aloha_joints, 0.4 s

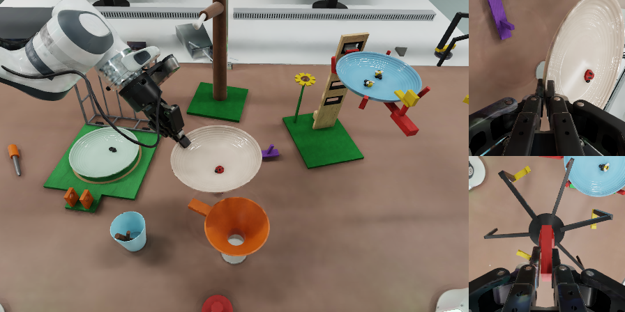R joints -7 -22 1 -94 1 72 -114, 397 -559 582, 0 0 -100, 94 34 0, 11. L joints -22 7 -14 -127 -55 122 36, 347 97 211, -39 -61 -69, -39 -57 72, 3. Camera -134 6 728, 65 -4 -76, -2 -100 3
[-0.387, 0.115, -0.237, -2.224, -0.964, 2.132, 0.620, 0.03, -0.125, -0.381, 0.013, -1.643, 0.019, 1.265, -1.988, 0.12]

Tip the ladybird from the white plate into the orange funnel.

[-0.380, 0.102, -0.229, -2.233, -0.871, 2.039, 0.659, 0.00, -0.125, -0.381, 0.013, -1.643, 0.019, 1.265, -1.988, 0.00]
